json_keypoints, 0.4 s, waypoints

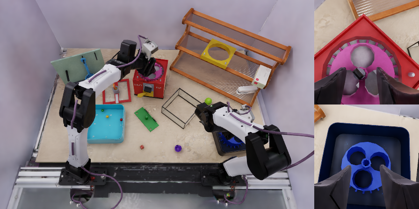R 199 -366 113, 21 -88 -43, -97 -24 0, 46. L 501 19 161, 53 -69 -50, -79 -61 -1, 49. Camera -155 3 963, 48 -2 -88, 0 -100 2
{"right": {"points": [173.2, -260.4, 164.5, 230.8, -357.7, 112.5, 166.4, -373.4, 112.7]}, "left": {"points": [437.3, 101.4, 221.0, 474.0, -1.8, 161.1, 528.4, 40.1, 161.6]}}

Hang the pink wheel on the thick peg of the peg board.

{"right": {"points": [172.7, -260.4, 163.3, 231.2, -357.7, 111.9, 165.6, -373.8, 112.0]}, "left": {"points": [436.8, 102.2, 218.3, 475.4, 0.3, 158.7, 526.0, 39.6, 158.9]}}
